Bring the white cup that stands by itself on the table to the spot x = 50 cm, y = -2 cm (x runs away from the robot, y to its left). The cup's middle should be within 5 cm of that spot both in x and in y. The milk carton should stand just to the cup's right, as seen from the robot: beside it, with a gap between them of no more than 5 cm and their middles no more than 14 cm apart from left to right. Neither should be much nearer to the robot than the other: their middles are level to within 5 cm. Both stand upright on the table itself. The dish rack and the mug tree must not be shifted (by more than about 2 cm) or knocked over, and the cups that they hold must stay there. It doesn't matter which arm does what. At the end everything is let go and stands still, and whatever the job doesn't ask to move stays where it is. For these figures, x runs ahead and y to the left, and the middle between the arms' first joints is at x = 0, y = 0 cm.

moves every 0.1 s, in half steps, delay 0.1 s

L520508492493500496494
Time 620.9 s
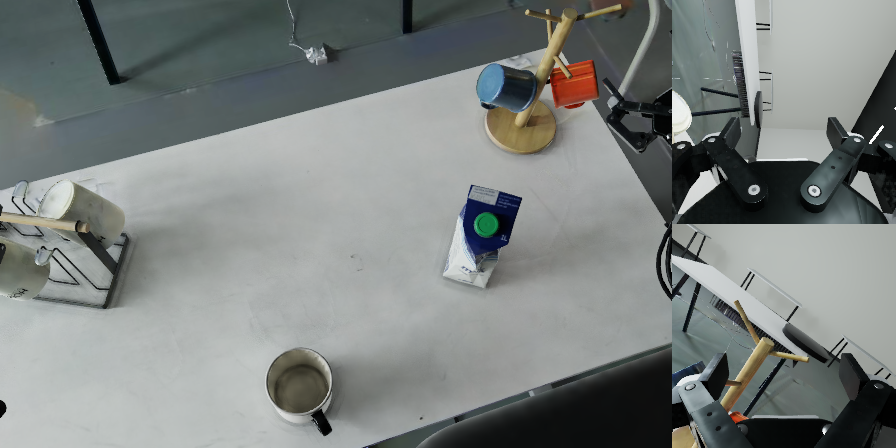C564 R596656391455496589574442535089e634637274 L392664348503499600496400499089e410638231

L540516481485500489494
L563526468476500482490
L576532460469500477493
L598540450464500474490
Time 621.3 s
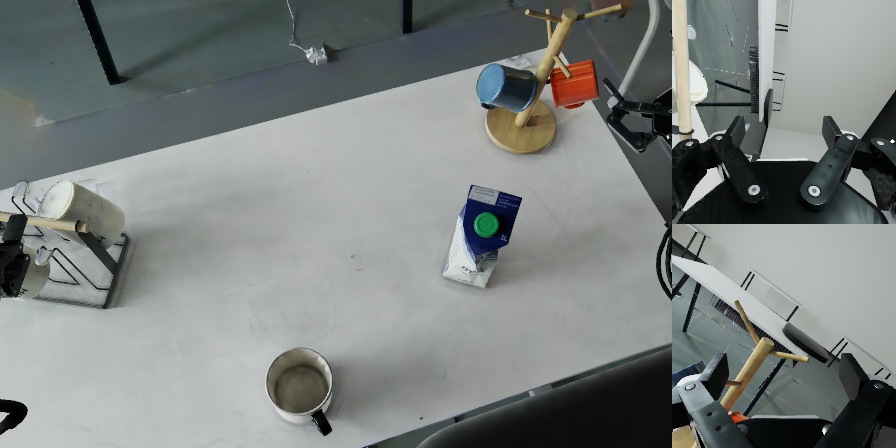C564 R596656391455496589574442535089e634637274 L402668344503512599486402512080e407635225

L608542447461500471493
L617546443457502469490
L615542445459500470494
L614542447459500470491
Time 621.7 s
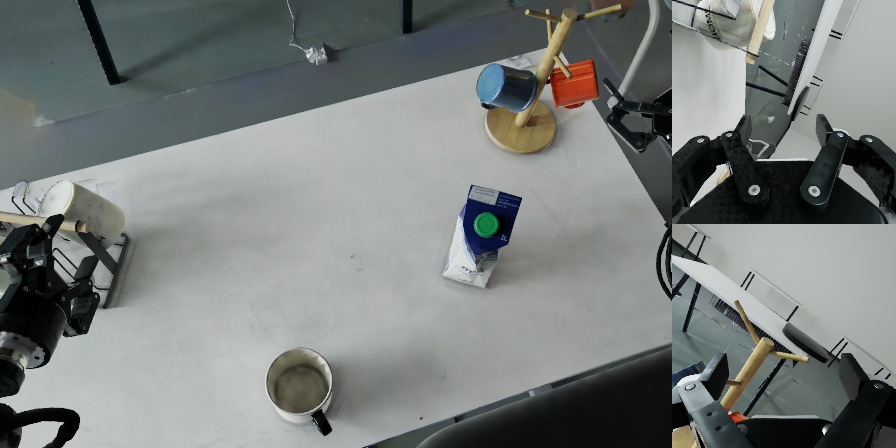C564 R596656391455496589574442535089e634637274 L423678333507539592465415539068e405631219

L616544447460502468493
L619542450462502469490
L621544451460500468493
L621544451460500468491
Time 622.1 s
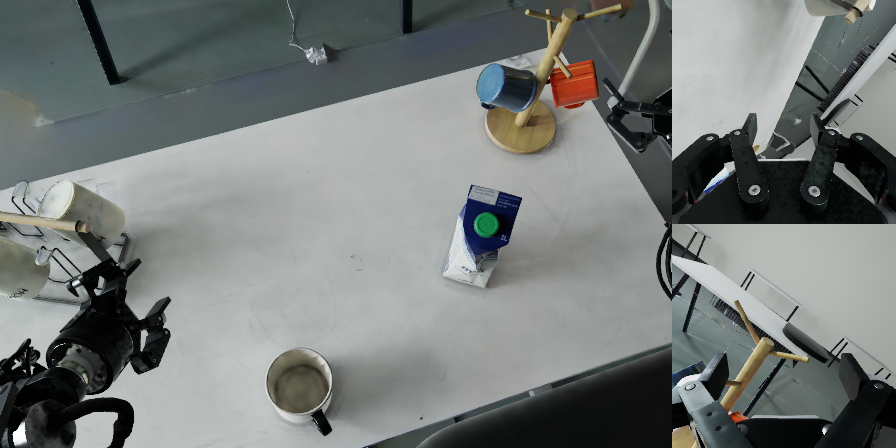C564 R596656391455496589574442535089e634637274 L448689321519565574447444563056e406633222

L620544453461502466494
L617550456461502466490
L612556459462500469493
L593560467467500472500e525526546
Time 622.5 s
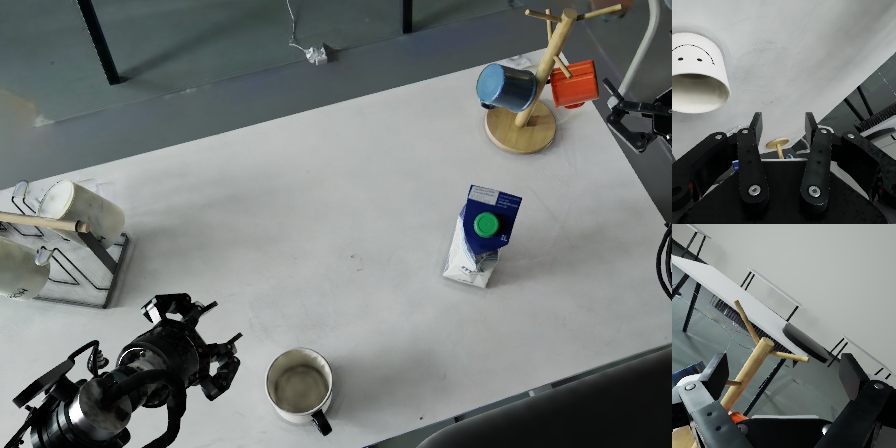C564 R596656391455496589574442535089e634637274 L468699312533576556438473574046e410640228

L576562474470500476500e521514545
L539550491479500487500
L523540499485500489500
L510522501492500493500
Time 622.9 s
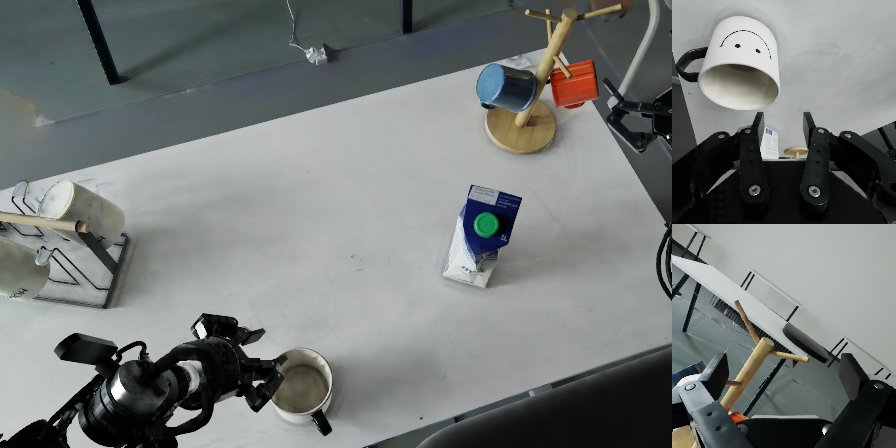C564 R596656391455496589574442535089e634637274 L481711308545580540435498576044e414644235

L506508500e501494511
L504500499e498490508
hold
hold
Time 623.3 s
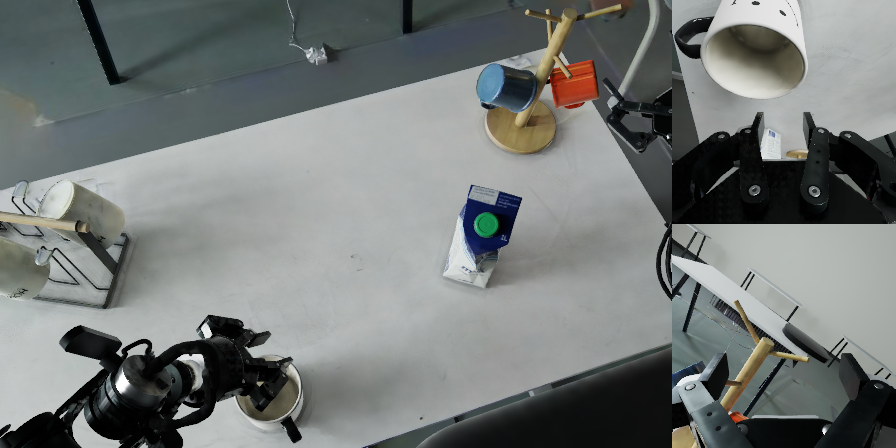C564 R596656391455496589574442535089e634637274 L481712308546580539436500576044e415644237

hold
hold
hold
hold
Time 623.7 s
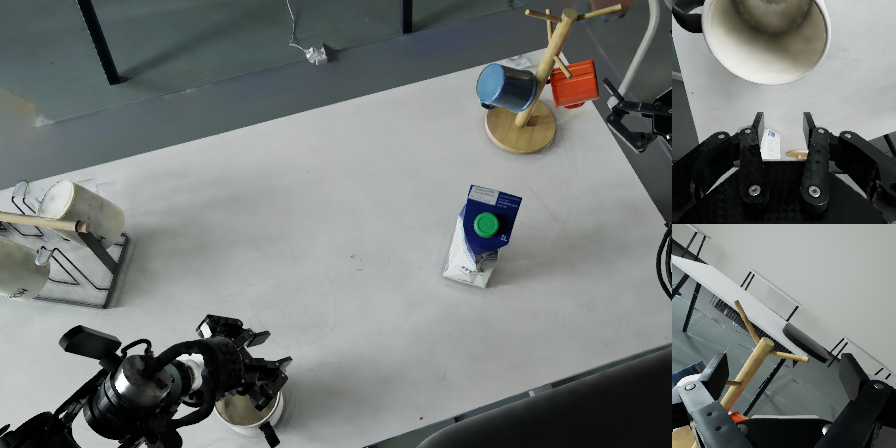C564 R596656391455496589574442535089e634637274 L481712308546580539435500576044e414643236

L477498495
L453498489500498500500
L432500484
L426500482499496502500
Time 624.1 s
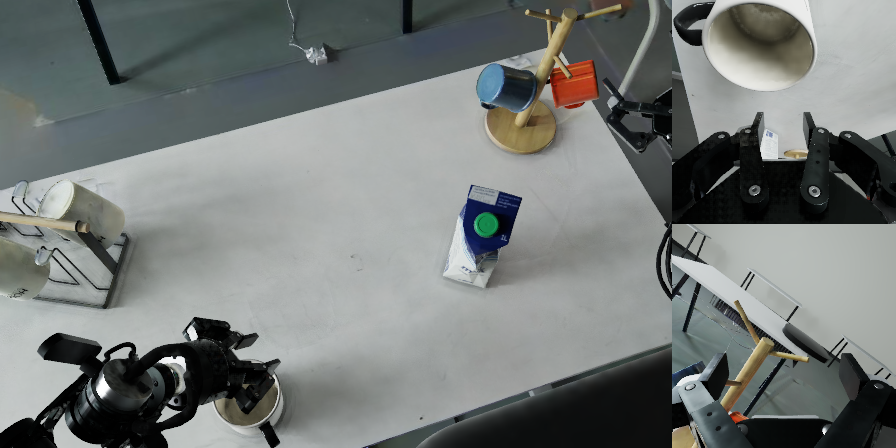C564 R596656391455496589574442535089e634637274 L476711306546580539435500576044e412641234

L445502488e478464482
L456514492e486474491
L460522493502498501500
L470518496
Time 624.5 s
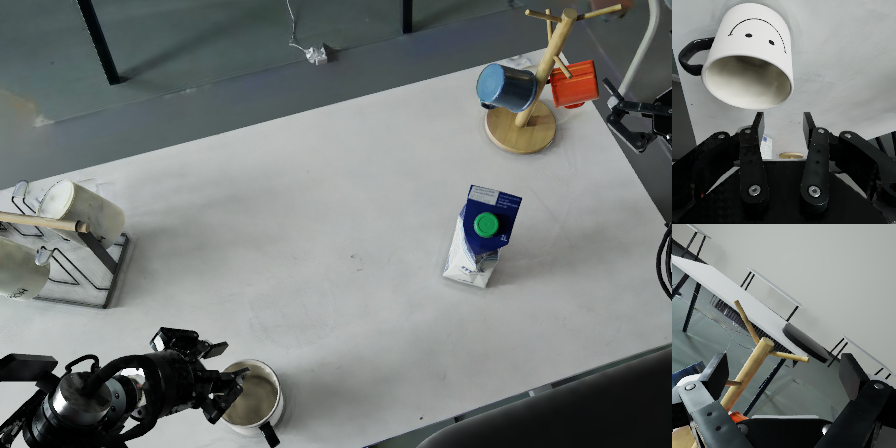C564 R596656391455496589574442535089e634637274 L465713304545579541434500575044e409636230

L490526497
L502530501
L506532500
L506524500
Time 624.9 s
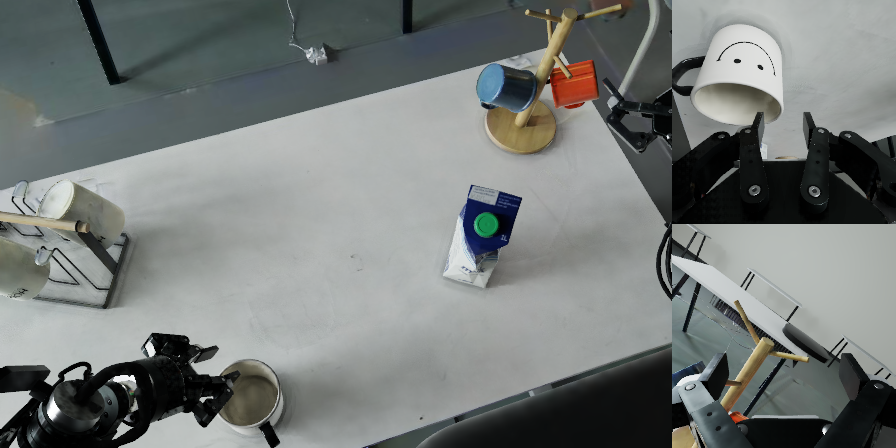C564 R596656391455496589574442535089e634637274 L463718304545580541433499574044e409637230

L506520500
L504518499
L504516499
L504516501
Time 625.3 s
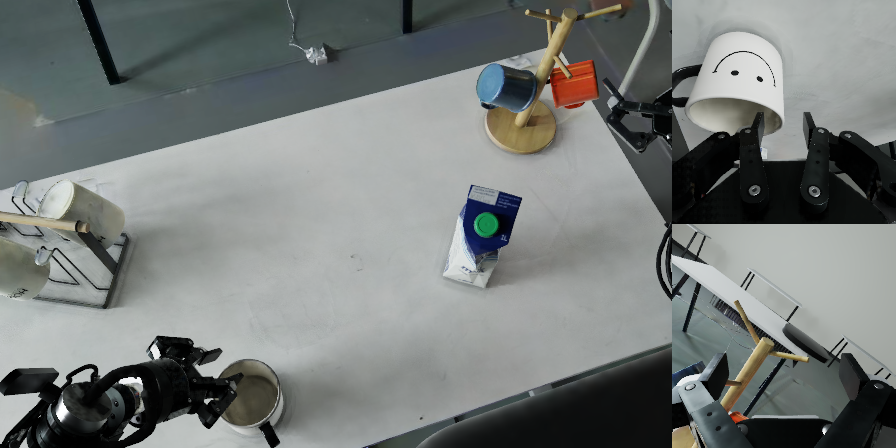C564 R596656391455496589574442535089e634637274 L464721304545580541433500574044e411639231

L504518501
L504516499
L505510497498500499460
L503504499498500499460
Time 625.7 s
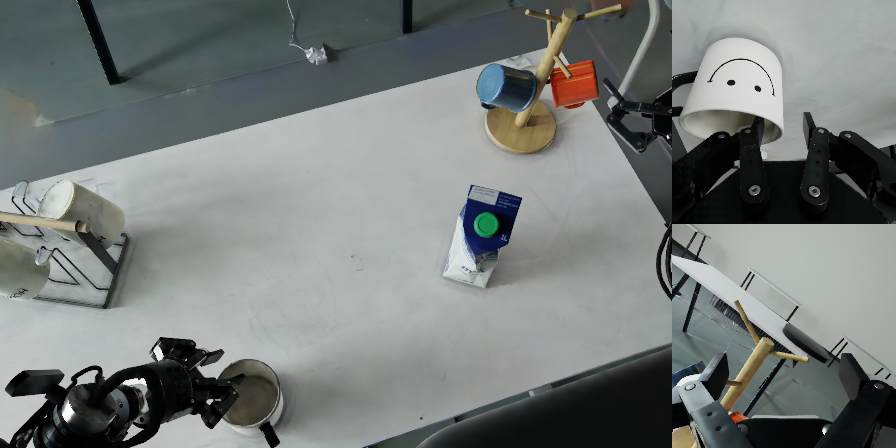C564 R596656391455496589574442535089e634637274 L464724305545580541433500574038e411641231

L503502499500500500468
L502500501500500500488
L502500501500500500492
L502500501500500500492
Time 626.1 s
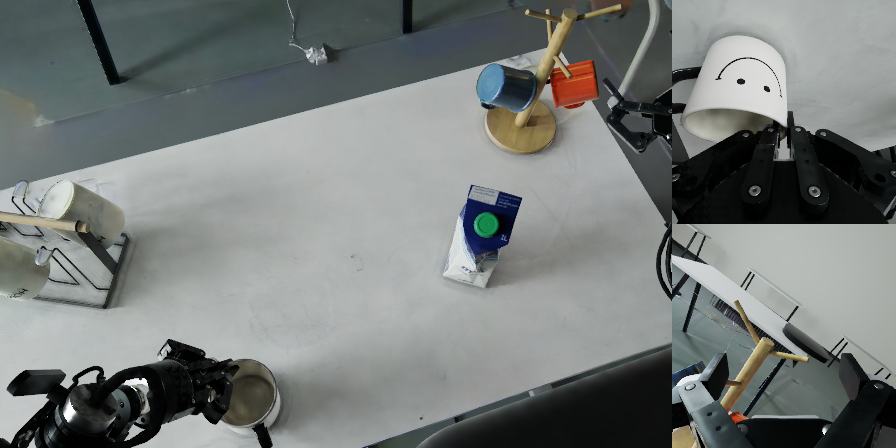C564 R596656391455496589574442535089e634637274 L464724305545580540433500574009e411641232

L502500501500500500492
L502500501
L502500501
L500500500
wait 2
L501488498
L501476498
L499462502
L496452507
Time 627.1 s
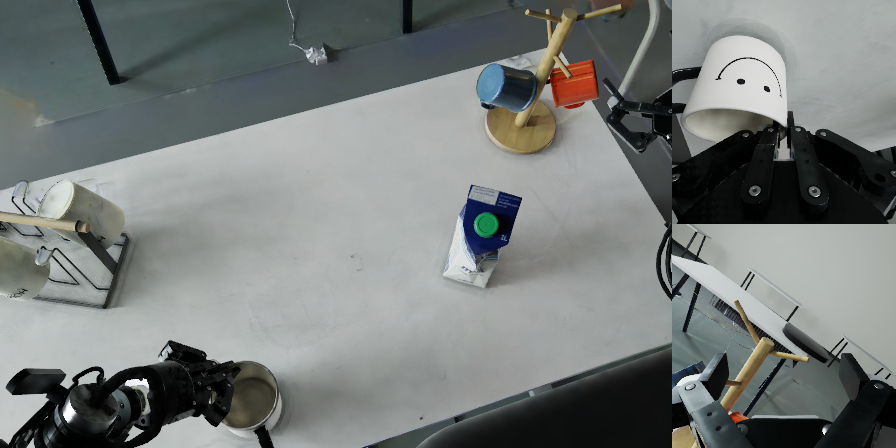C564 R596656391455496589574442535089e634637274 L465722303545580540433501574009e411640231

L496468507
L496486507
L497496503
L499496504
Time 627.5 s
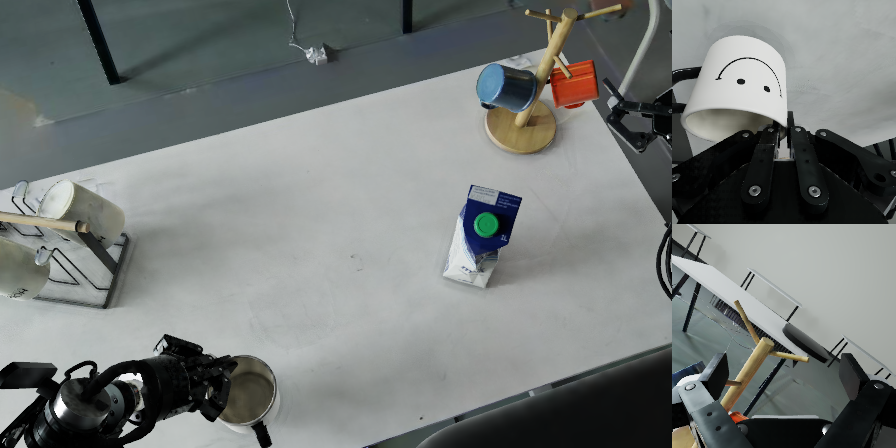C564 R596656391455496589574442535089e634637274 L465717304545580540433500574009e410637231

L499496504
L499496502
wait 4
L506496519500494500492
L513494538500488500492
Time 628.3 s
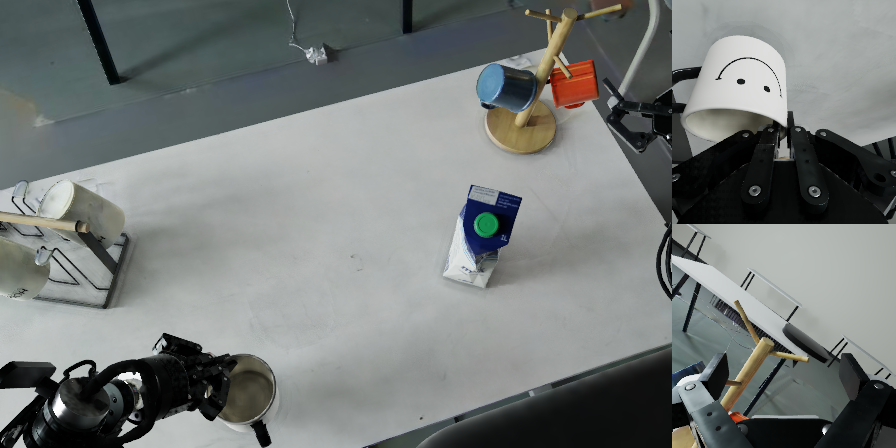C564 R596656391455496589574442535089e634637274 L464717305543580541431500573009e411638232

L527494566500480500492
L534496583500474500492
L545496601503470499491
L550498606501468496492e563530579
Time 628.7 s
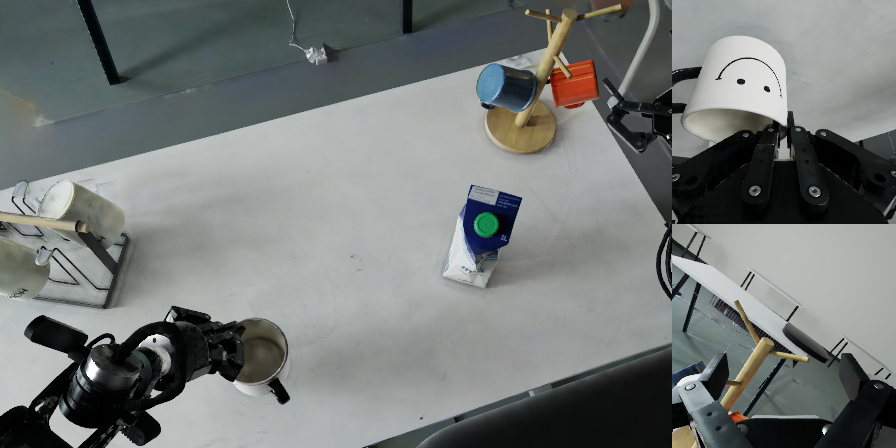C564 R596656391455496589574442535089e634637274 L467716319535581547420499561009e416643239

L553500610501468496492e575520587
L550500613502468501491
L550506600500470500491
L551510588501474498492
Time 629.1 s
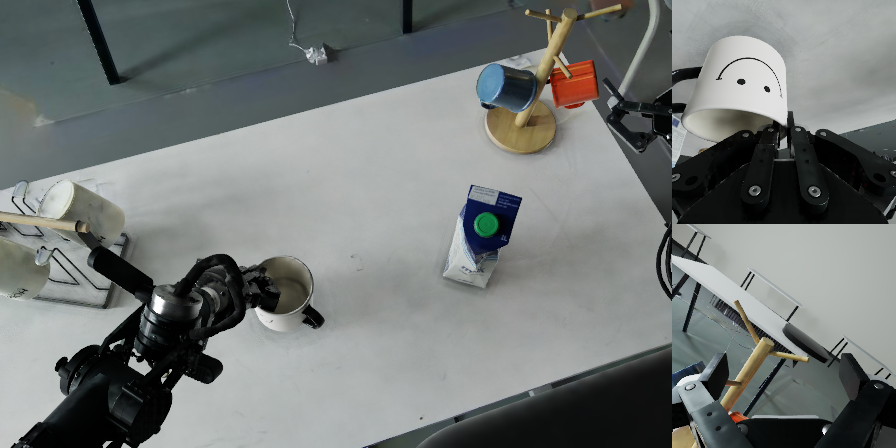C564 R596656391455496589574442535089e634637274 L474717341522580555408499539009e430648254

L536520558501484498492e570492550
L526526536501492498491e552488536
L509526518
L506520506
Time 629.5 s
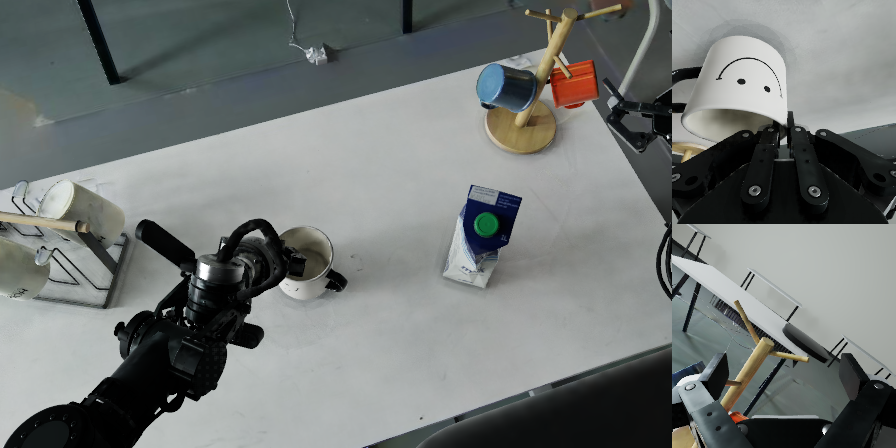C564 R596656391455496589574442535089e634637274 L479721352517580557404500528009e443648263

L507516498
L503514499
L503510497
L503504499
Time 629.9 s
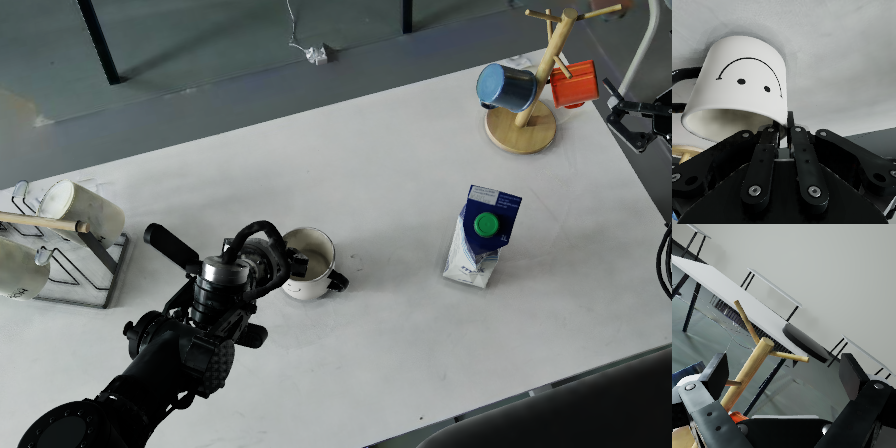C564 R596656391455496589574442535089e634637274 L480724352517580558404500528009e446648264

Le499492504
hold
hold
L496502499
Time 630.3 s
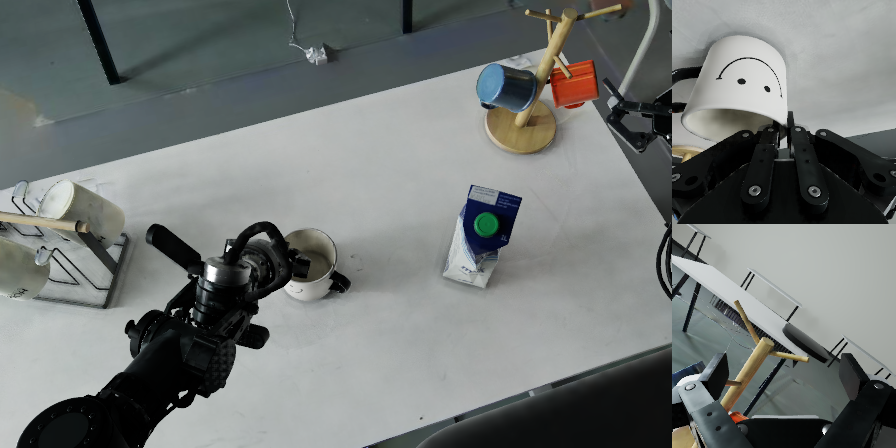C564 R596656391455496589574442535089e634637274 L481724352517580557404500528009e446648264

hold
hold
hold
L498502499500500500535
L498502499500500500535
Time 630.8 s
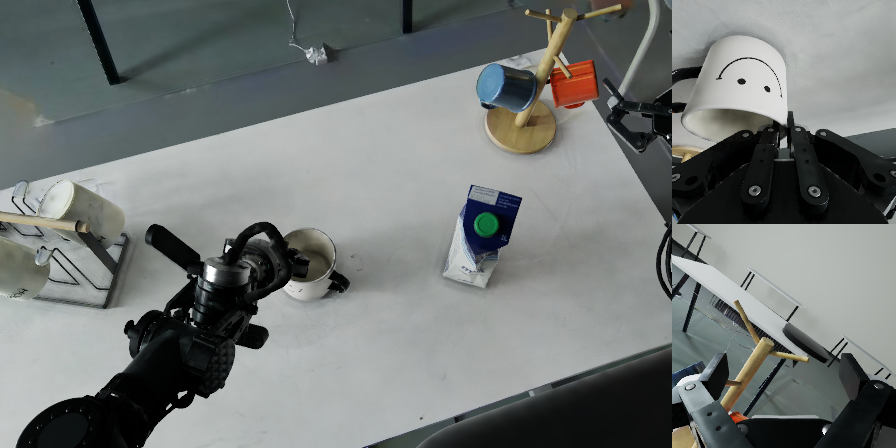C564 R596656391455496589574442535089e634637274 L480724352517580558404500528015e446648264

L500502500500500500528
L501500498500500500509
L503500499
hold
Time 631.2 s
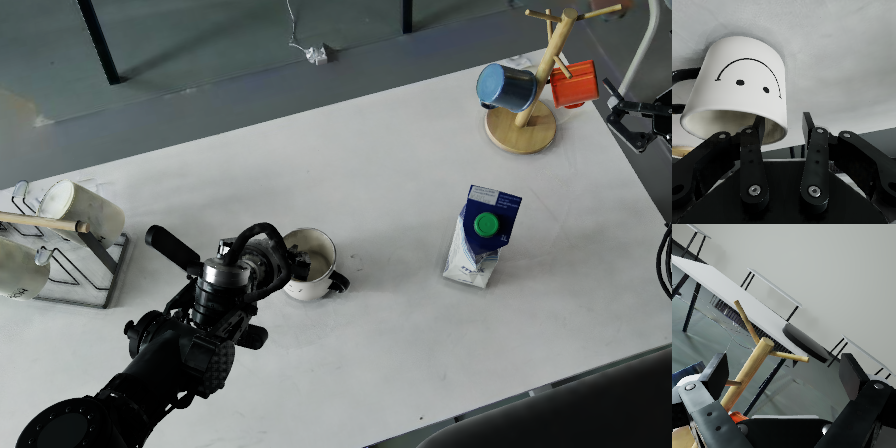C564 R596656391455496589574442535089e634637274 L480724352517580558404500528043e446648264

hold
hold
L501482498
L499462497
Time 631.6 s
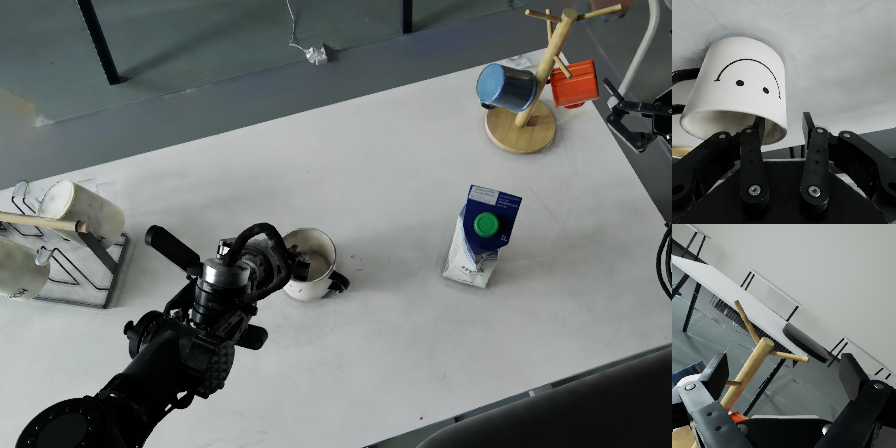C564 R596656391455496589574442535089e634637274 L480724352517580558404500528043e445647264

L485440495
L472426489
L450426473502500501540e421456479
L431432459502500501540e410448467
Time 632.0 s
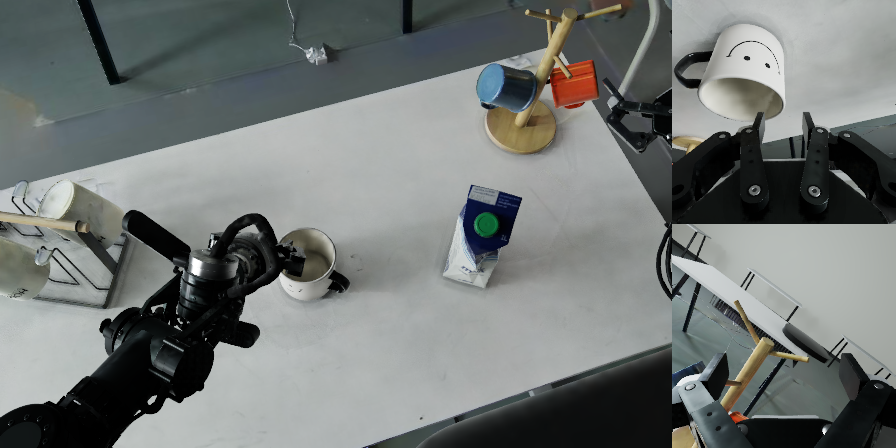C564 R596656391455496589574442535089e634637274 L477711348519580557404502529055e434643261

L417452456501500504533
L421468458501498503515
L439482461502498501505
L449490469e459464470
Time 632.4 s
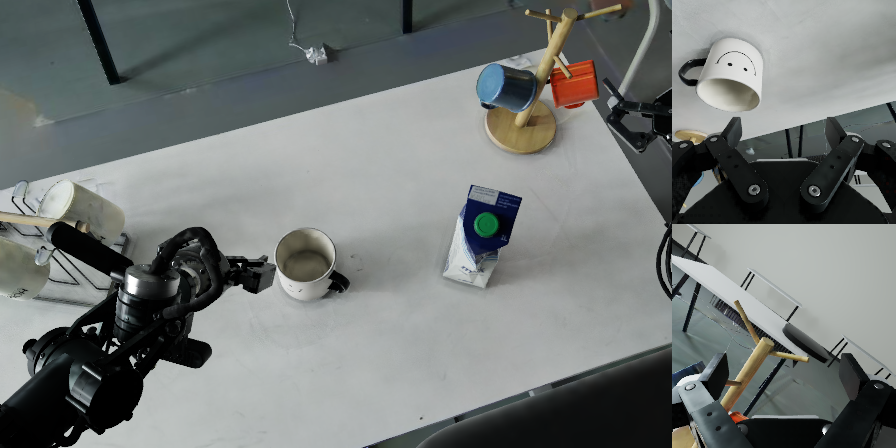C564 R596656391455496589574442535089e634637274 L465704340517580557404500529087e422636254

L471494484e478470489
L484494497
L497496501
hold
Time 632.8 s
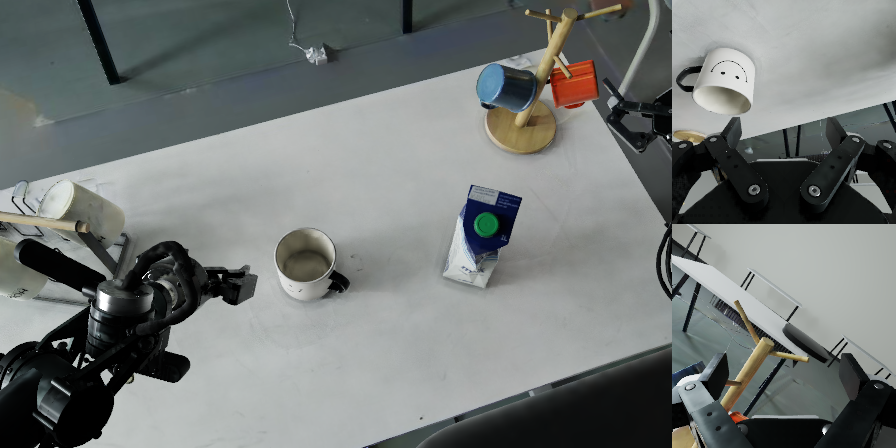C564 R596656391455496589574442535089e635637274 L460703337517580558404500529088e418632251

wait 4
R494518486492496498500
R488536471485492495500
R482562452473488493500
R475576439467484491500
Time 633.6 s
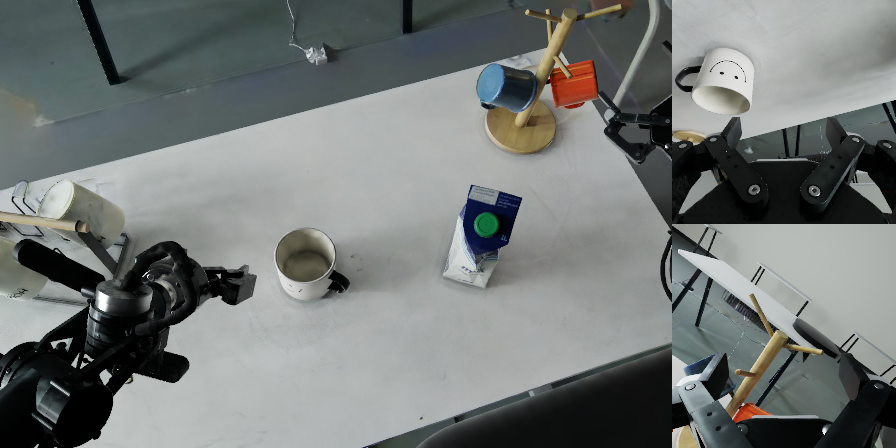C564 R594663386450506587571445544089e636635272 L460703337517580558404500528088e417632251

R471592428462480488500
R469600421458478488500
R468604418454478487500
R466604417456478488500
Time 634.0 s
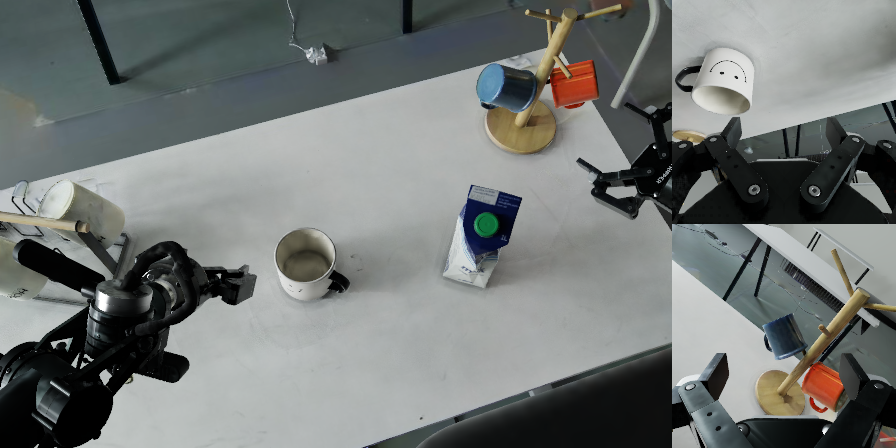C564 R587683370440535572558457569089e639630270 L460703337517580558404500528088e417632251

R465602419456478488500
R462600423456478488500
R460600430458480488500
R456600433459480491500
